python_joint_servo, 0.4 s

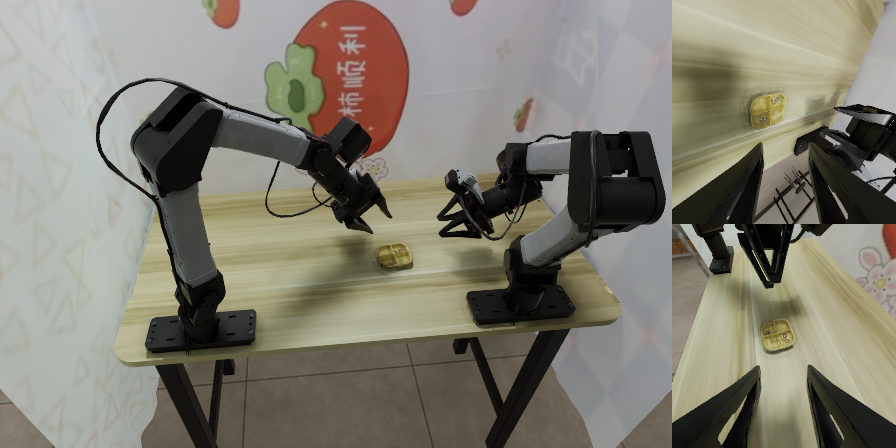R joints -6 62 27 -50 -54 -83, 160 -190 97, 14 80 -59, 98 -18 0, 49. L joints -56 92 58 -24 20 -72, 169 -47 111, 0 -62 -79, 17 -78 61, 48. Camera -529 105 724, 75 -7 -66, -10 -100 0
right.servo_j([-0.106, 1.080, 0.473, -0.872, -0.938, -1.452])
right.gripper.move(0.049)
left.servo_j([-0.984, 1.600, 1.019, -0.418, 0.349, -1.257])
left.gripper.move(0.048)

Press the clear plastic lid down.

left.servo_j([-0.979, 1.587, 1.023, -0.413, 0.365, -1.247])
left.gripper.move(0.049)
